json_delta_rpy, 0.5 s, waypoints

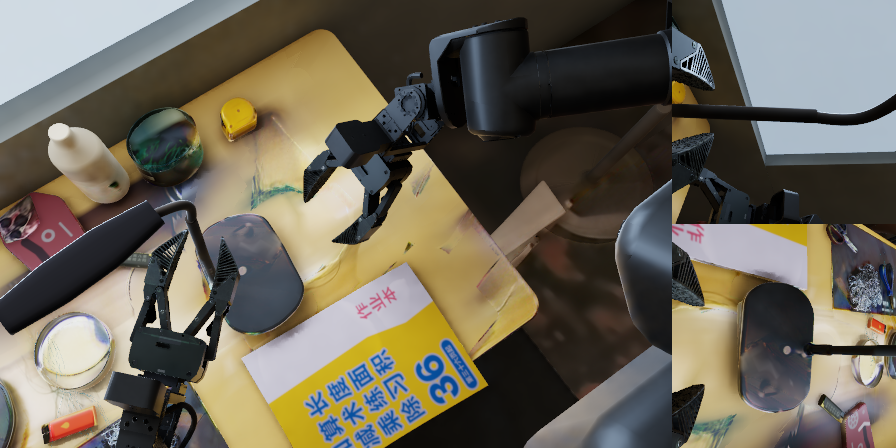R 394 56 69, 1 67 -75, 100 -1 0, 71. L 410 208 221, 70 -72 0, -72 -69 -6, 41. Camera 137 202 954, 26 -18 -95, -56 -83 0

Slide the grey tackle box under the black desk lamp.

{"right": {"position": {"x": 0.0, "y": 0.1, "z": 0.1}, "grip": 0.76}, "left": {"position": {"x": -55.7, "y": 57.1, "z": -0.9}, "rotation": {"roll": 0.1, "pitch": 0.3, "yaw": 0.0}, "grip": 0.45}}
